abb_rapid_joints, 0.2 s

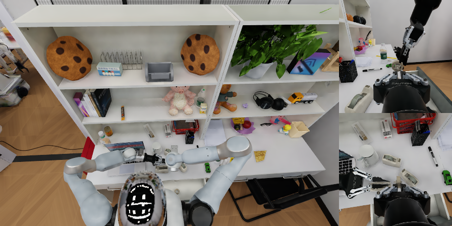R joints -132 -49 85 133 162 10 67, 370 -132 182, 36 -5 -93, -12 -99 0, 11. L joints -2 -48 76 -91 -61 -18 37, 383 -95 157, -12 -96 -27, -99 12 0, 10. Camera -108 -64 1288, 65 -4 -75, -4 -100 2
T_ROB_R: MoveAbsJ [-132.1,-48.7,84.7,132.9,161.9,10.4,67.4], vmax, fine, tool0;
T_ROB_R: g_MoveTo 11.0;
T_ROB_L: MoveAbsJ [-2.3,-47.5,75.6,-90.9,-61.2,-17.6,37.2], vmax, fine, tool0;
T_ROB_L: g_MoveTo 10.5;

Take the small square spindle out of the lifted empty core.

T_ROB_R: g_MoveTo 0.0;
T_ROB_L: MoveAbsJ [-2.3,-49.2,75.4,-90.6,-61.3,-16.9,36.1], vmax, fine, tool0;
T_ROB_L: g_MoveTo 11.0;
